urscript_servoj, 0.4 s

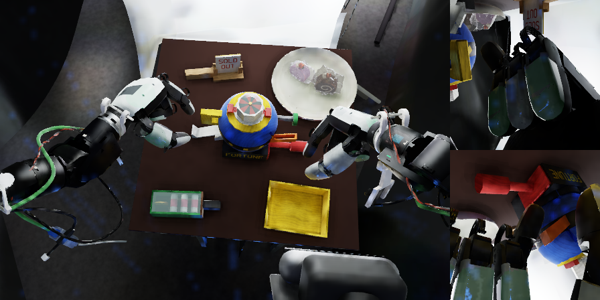R joints -19 -44 49 -25 -23 12, 368 -126 104, -14 94 -31, -88 2 47, 34, tips 45 101 68, 47 42 74, 21 76 6, 35 74 -10, 48 73 -25. L joints 47 -51 57 -23 -37 34, 436 119 90, -5 -94 -34, 100 -5 0, 42, tips 31 -104 74, 31 -35 77, 20 -73 13, 36 -71 1, 49 -73 -16. Camera 131 19 767, 35 3 -94, 7 -100 0
servoj([-0.3256, -0.7630, 0.8486, -0.4291, -0.4067, 0.2051]) # right
rq_move(162) # right
set_thumb([0.045, 0.101, 0.068]) # right
set_index([0.047, 0.042, 0.074]) # right
set_middle([0.021, 0.076, 0.006]) # right
set_ring([0.035, 0.074, -0.010]) # right
set_little([0.048, 0.073, -0.025]) # right
servoj([0.8271, -0.8916, 0.9971, -0.4016, -0.6470, 0.5900]) # left
rq_move(143) # left
set_thumb([0.031, -0.104, 0.074]) # left
set_index([0.031, -0.035, 0.077]) # left
set_middle([0.020, -0.073, 0.013]) # left
set_ring([0.036, -0.071, 0.001]) # left
set_little([0.049, -0.073, -0.016]) # left

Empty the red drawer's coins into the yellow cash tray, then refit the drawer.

servoj([-0.4219, -0.7890, 0.9944, 0.0116, -0.1633, -0.2291]) # right
rq_move(133) # right
set_thumb([0.045, 0.102, 0.069]) # right
set_index([0.047, 0.041, 0.074]) # right
rq_move(150) # left
set_index([0.031, -0.034, 0.077]) # left
